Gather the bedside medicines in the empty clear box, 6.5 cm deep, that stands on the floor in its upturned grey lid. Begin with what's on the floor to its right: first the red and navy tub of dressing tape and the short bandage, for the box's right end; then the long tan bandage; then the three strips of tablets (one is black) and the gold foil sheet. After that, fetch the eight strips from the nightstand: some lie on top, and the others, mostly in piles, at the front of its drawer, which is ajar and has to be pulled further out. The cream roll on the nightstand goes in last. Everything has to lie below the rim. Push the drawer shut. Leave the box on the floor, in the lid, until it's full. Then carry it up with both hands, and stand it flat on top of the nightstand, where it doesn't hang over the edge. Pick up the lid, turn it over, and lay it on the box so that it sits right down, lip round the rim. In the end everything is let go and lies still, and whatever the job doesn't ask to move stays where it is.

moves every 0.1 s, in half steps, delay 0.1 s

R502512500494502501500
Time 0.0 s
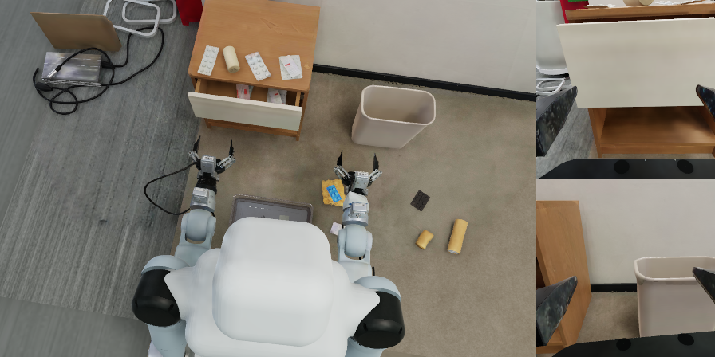C572 R576790369514509599599494486102e555779205 L462790381513508599599503487102e440779217

R506526499488504503500
R508538501483506506500e541502504
R512544503479506506500e555502508
R506548503476504505500
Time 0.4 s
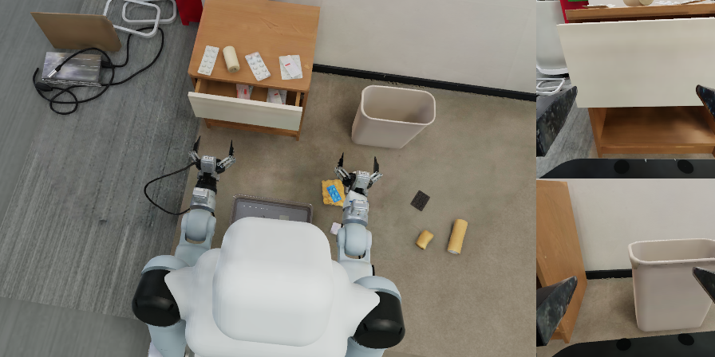C572 R579799369518522596598495483102e558780206 L462790381513508599599503487102e440779217

R506548503477506507500
R510548503477508507500e533508525
R512550503477508507500e547508527
R508552503476506505491
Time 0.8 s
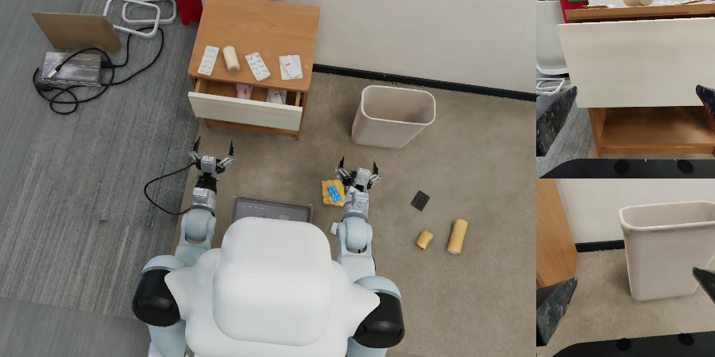C572 R581810368522539589597497478102e563781210 L462790381513508599599503487102e440779217

R508554503477508507491
R510554503475508507493e524512540
R515554504475508507500e537510544
R513552507476506505500
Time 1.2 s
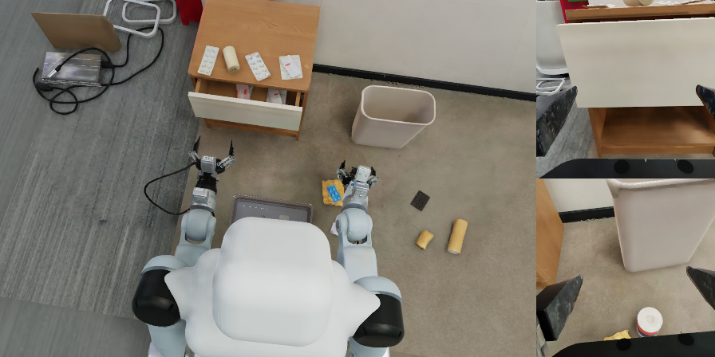C572 R584821368524556579596497473094e568783217 L462790381513508599599503487102e440779217

R511554505477508509500
R512556503477508511500e580496551
R517552504477508509500e623482559
R518552502474504505493
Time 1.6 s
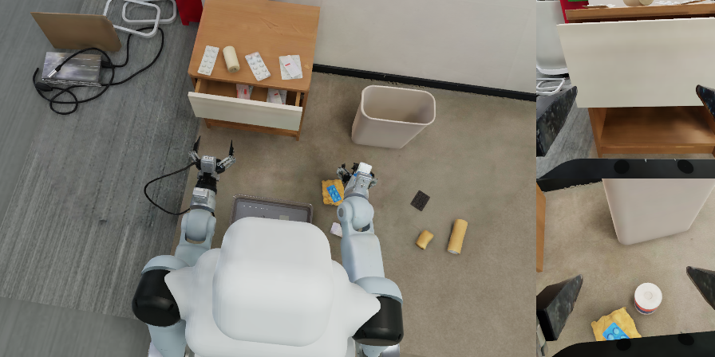C572 R586833367524571567594499467094e578784227 L462790381513508599599503487102e440779217

R509554505477506509493
R517554504477506509488
R514556502475506509491e564478567
R521554504477508507500
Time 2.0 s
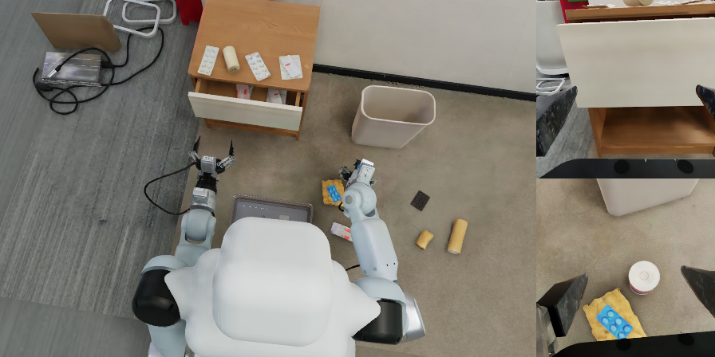C572 R588845367520583552593501463082e592780239 L462790381513508599599503487102e440779217

R517554504477508509500
R510534501485504506500e541478546
R517526504488502501500e535480540
R510532503486504504500
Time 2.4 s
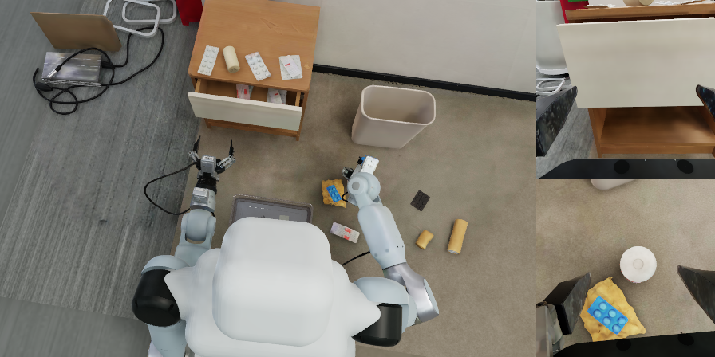C572 R590853367518590541591501459080e600777249 L462790381513508599599503487102e440779217

R510536501485504506500
R506520501492504505500e521484530
R512516501494502501500
R510518501492502501500
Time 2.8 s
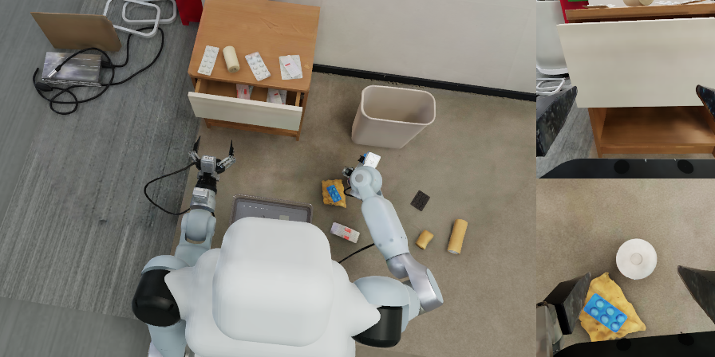C572 R591858367516593534590501457080e603774255 L462790381513508599599503487102e440779217

R504518502490502503500e519482530
R504514502492502503500e528476531
R512512503494502499500
R506516499494502501500
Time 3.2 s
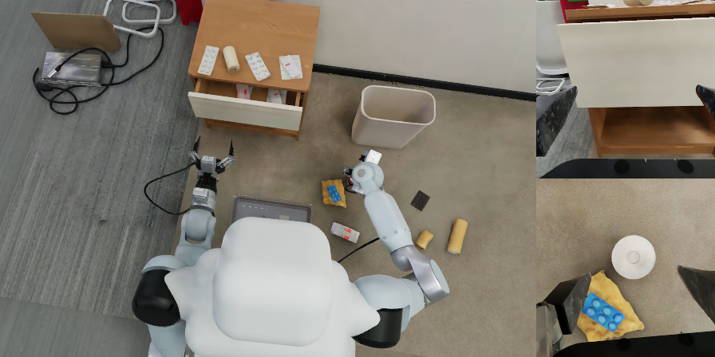C572 R592861367514595528589500455080e606771260 L462790381513508599599503487102e440779217

R502516500494502503500e519480526
R504508502e522478520
R511500505
hold
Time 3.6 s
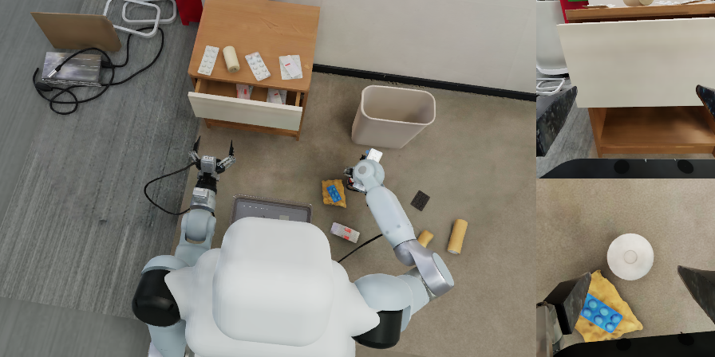C572 R593863367513596526589500454080e608769263 L462790381513508599599503487102e440779217

hold
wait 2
R500512504
R501526508
R501542510e503488528
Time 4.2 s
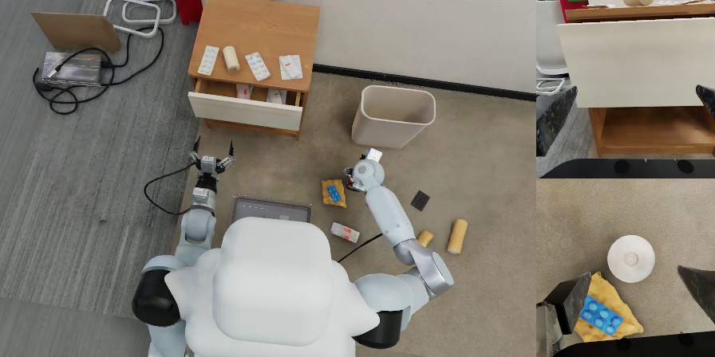C572 R592865368513596526589500455080e607769264 L462790381513508599599503487102e440779217

R503552512e504486536
R513554513498500498492
R513556511498500498492
R509536507500500500475
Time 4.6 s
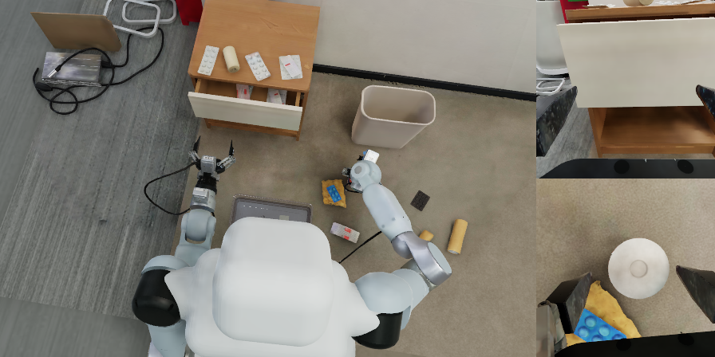C572 R593875371513596526589500455074e607768270 L462790381513508599599503487102e440779217

R506516499500500500479e510484519
R504504502500500498471e516480518
R506500503500500498481
R500480500500500500485
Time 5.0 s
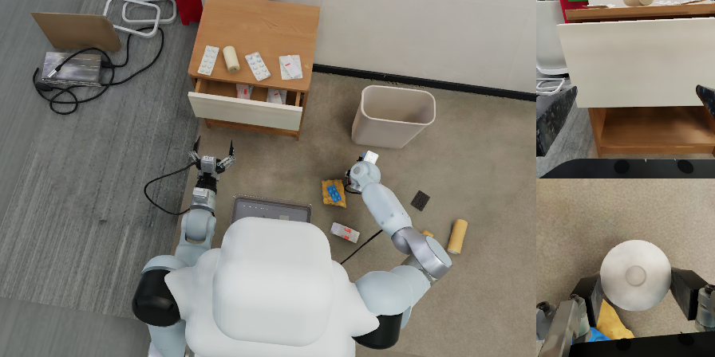C572 R593878371513596526589500455054e608766272 L462790381513508599599503487102e440779217

R500460498500500500485
R485442490500500500485e533474492
R470438479e537472488
R459430474
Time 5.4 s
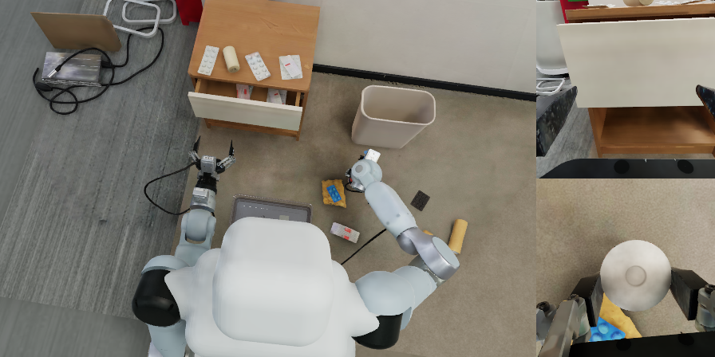C572 R592868368514596525588499453054e612763270 L462790381513508599599503487102e440779217

R450428469
R448430464
R448430464
R466456480e515486492
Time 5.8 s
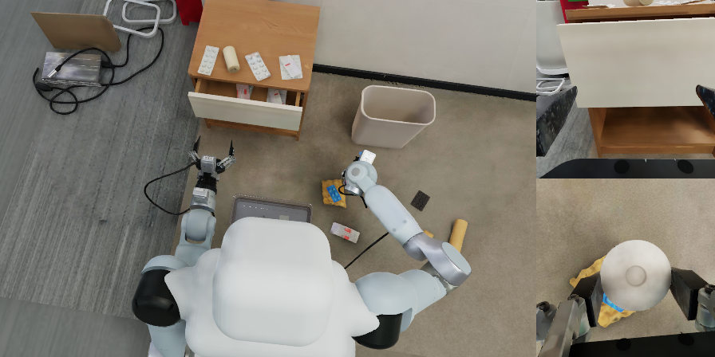C572 R583855362514596525589499454054e616760267 L462790381513508599599503487102e440779217

R483484496e510488501
hold
hold
hold
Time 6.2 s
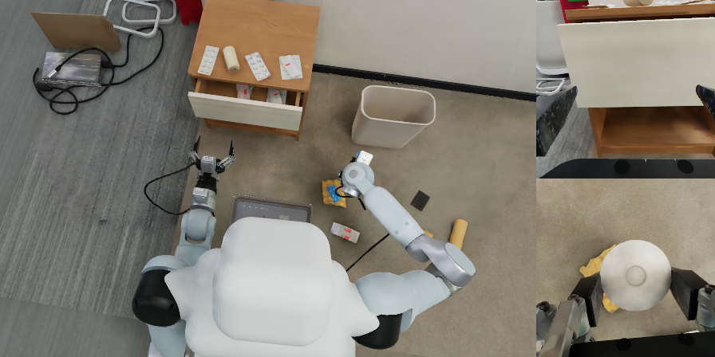C572 R581853361513596526589500454054e618758267 L462790381513508599599503487102e440779217

hold
R490498499500498500490e500498502
R461498496502498500490e497498512
R422496488504498500490e492498523
R385494475506496501490e488500534
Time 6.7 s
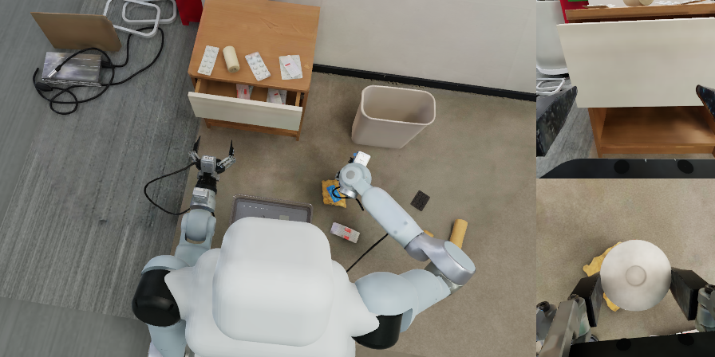C572 R575853360514595527589500454054e617758269 L462790381513508599599503487102e440779217

R364492455506494501490e485498542
R358492433502494502490e483494548
R362492413500494502490e480492555
R380490399500494502490e482488554
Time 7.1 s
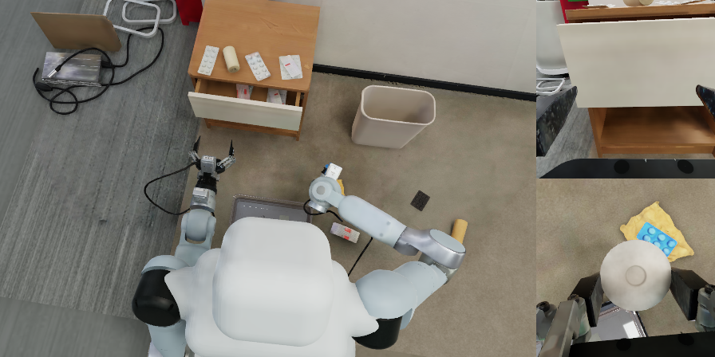C572 R549851349513595530589503454054e614757278 L462790381513508599599503487102e440779217

R403492384496494500490e481486550
R427492383494496499490e481486548
R448492395494498499490e483486542
R470494415494498499490e489486531
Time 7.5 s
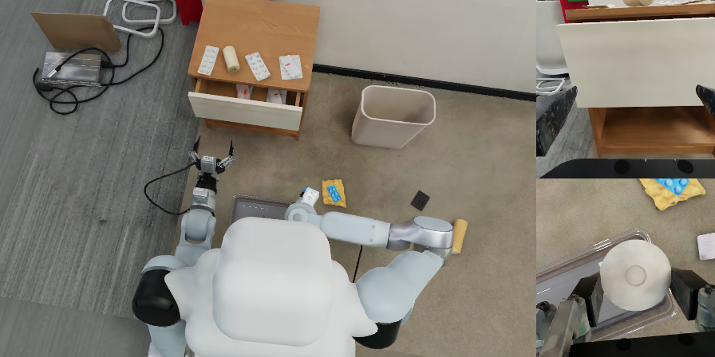C572 R534850327513595527589501455054e610755287 L462790381513508599599503487101e440779217

R484496445e494490519
R493498477e497496508
R497498494
hold
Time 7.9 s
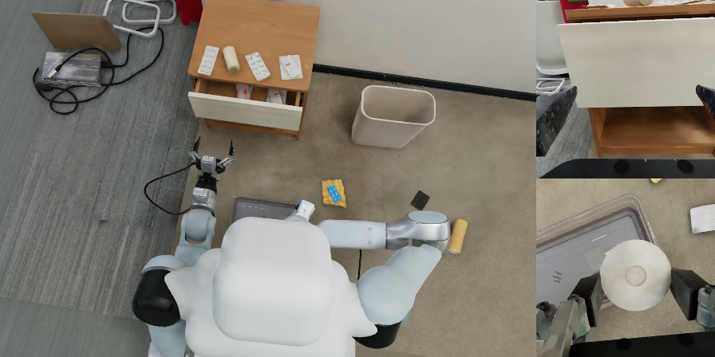C572 R532850320513596526590500455054e609754290 L462790381513508599599503487101e440779217

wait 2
R498510500
R498522502
R500540502
R502550500e487502513
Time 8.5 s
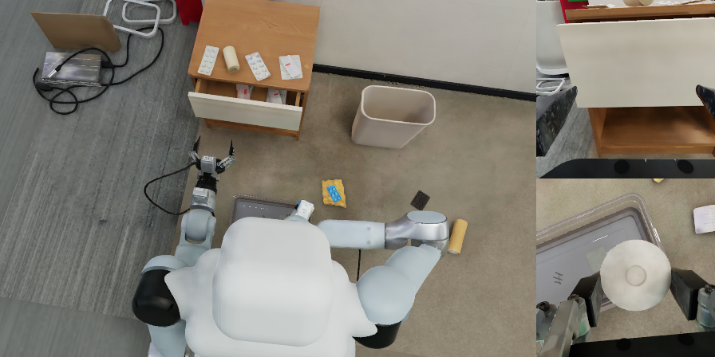C572 R532853321512596526590501455054e608755291 L462790381513508599599503487101e440779217

R502556498e483504514
R504554504
R506556501
R504558496
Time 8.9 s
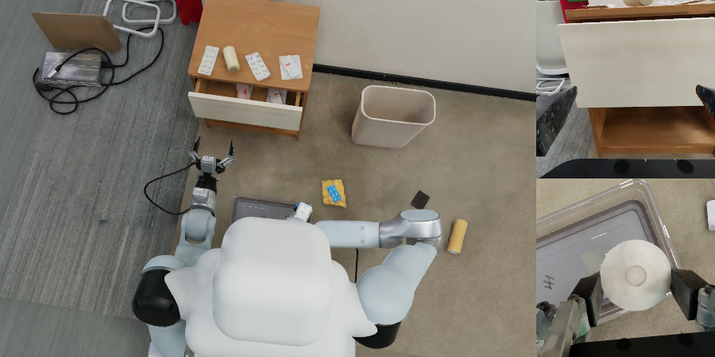C572 R532863321512596526590501455054e605757291 L462790381513508599599503487101e440779217

R503558494
R502558496
R504546496
R504532496
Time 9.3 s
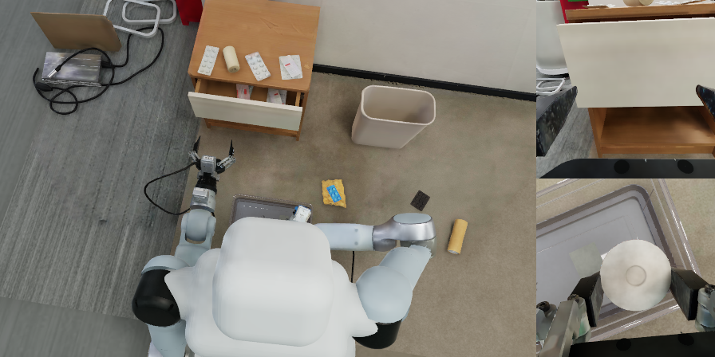C572 R532873321513596526590500455054e603760290 L462790381513508599599503487101e440779217

R502518496500500500514
R500510496500500500508
R500504498498500500506
hold
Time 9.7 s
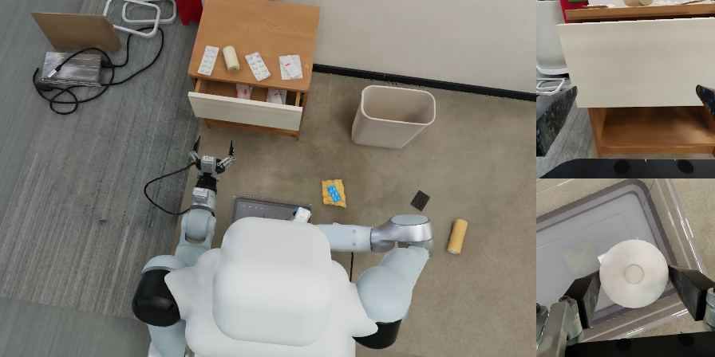C572 R532875321513596526589500455062e603760289 L462790381513508599599503487101e440779217

R505456489500496500500
R510410481500492500500
R534394482500478502508e569424508
R555400490498468502508e588402496
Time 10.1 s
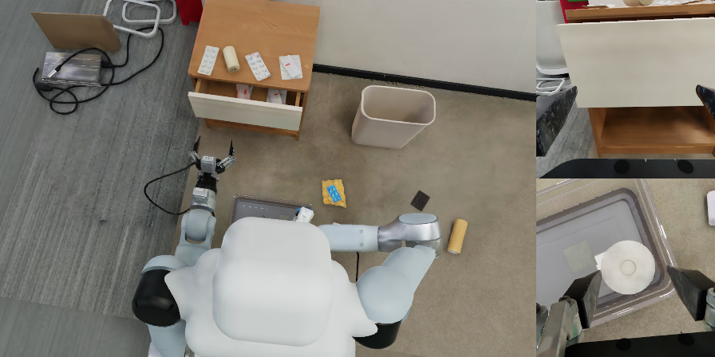C572 R535862318511596527592500462063e610752288 L462790381513508599599503487101e440779217

R578404491498466500513
R570402494500466502509
R572404492500466500512
R572404492498466500508
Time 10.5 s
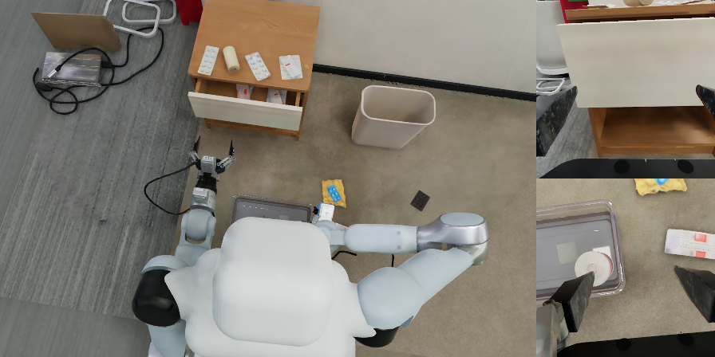C572 R549846317505596527598499483076e626734282 L462790381513508599599503487101e440779217

R574402494498466502512
R574402496500468502508
R544440499502482500506
R512478501
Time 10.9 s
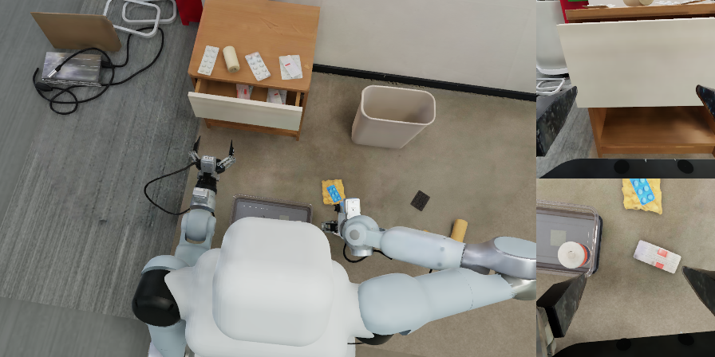C572 R565827316499596527600499506088e639714264 L462790381513508599599503487101e440779217

R496498496
hold
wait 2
R500502504e500500500
R508508521504502502500e500502500
